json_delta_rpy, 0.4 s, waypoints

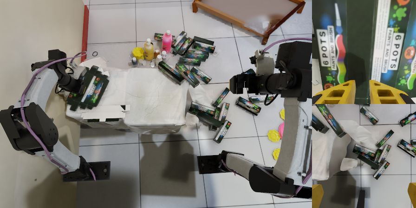R 272 -349 285, 42 2 -91, 1 -100 -2, 94. L 379 346 67, 10 -4 -99, -30 -96 1, 15. Camera 33 -8 846, 31 -2 -95, -5 -100 0

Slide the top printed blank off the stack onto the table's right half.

{"left": {"position": {"x": 43.0, "y": 30.9, "z": -5.0}, "rotation": {"roll": -1.9, "pitch": 4.8, "yaw": -8.4}, "grip": 0.08}}
